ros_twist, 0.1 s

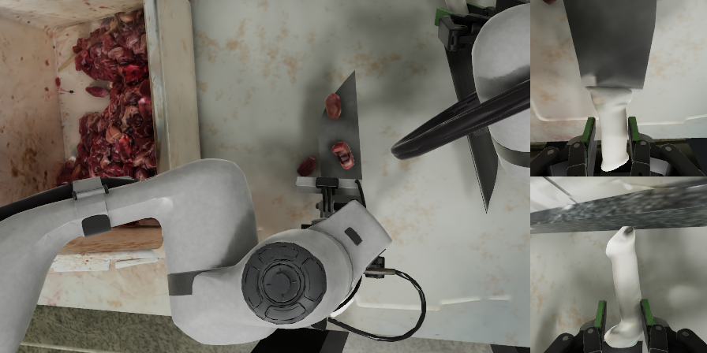R 627 -71 64, 44 51 -74, 20 -86 -47, 42. L 278 91 97, -17 0 -99, -1 -100 0, 41. Camera 453 -14 841, -6 28 -96, -2 -96 -28

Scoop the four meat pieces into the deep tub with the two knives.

right_twist: {linear: {x: -0.011, y: 0.000, z: -0.029}, angular: {x: -0.44, y: 0.02, z: 0.11}}
right_gripper: {position: 0.002}
left_twist: {linear: {x: 0.038, y: 0.123, z: 0.075}, angular: {x: 0.00, y: 0.00, z: 0.00}}
left_gripper: {position: 0.001}
